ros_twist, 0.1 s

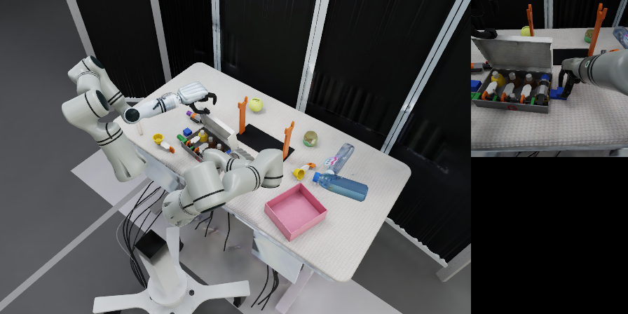R 346 -13 20, -20 57 -80, 98 4 -22, 28, tips -16 97 110, -32 122 134, -29 87 77, -41 86 60, -60 81 54. L 423 163 192, 25 -57 -79, 80 -33 50, 42, tips 18 91 117, 42 125 140, 36 84 80, 49 85 63, 64 81 53. Camera -328 -574 1150, 50 40 -77, 63 -78 0

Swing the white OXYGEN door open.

right_twist: {linear: {x: -0.004, y: -0.003, z: 0.000}, angular: {x: 0.00, y: 0.00, z: 0.00}}
right_gripper: {position: 0.000}
right_thumb: {thumb_x: 0.000, thumb_y: 0.000, thumb_z: 0.000}
right_index: {index_x: 0.000, index_y: 0.000, index_z: 0.000}
right_middle: {middle_x: 0.000, middle_y: 0.000, middle_z: 0.000}
right_ring: {ring_x: 0.000, ring_y: 0.000, ring_z: 0.000}
right_little: {little_x: 0.000, little_y: 0.000, little_z: 0.000}
left_twist: {linear: {x: 0.067, y: -0.012, z: 0.005}, angular: {x: 0.00, y: -0.05, z: 0.00}}
left_gripper: {position: 0.050}
left_thumb: {thumb_x: 0.000, thumb_y: 0.000, thumb_z: 0.000}
left_index: {index_x: 0.000, index_y: 0.000, index_z: 0.000}
left_middle: {middle_x: 0.000, middle_y: 0.000, middle_z: 0.000}
left_ring: {ring_x: 0.000, ring_y: 0.000, ring_z: 0.000}
left_little: {little_x: 0.000, little_y: 0.000, little_z: 0.000}
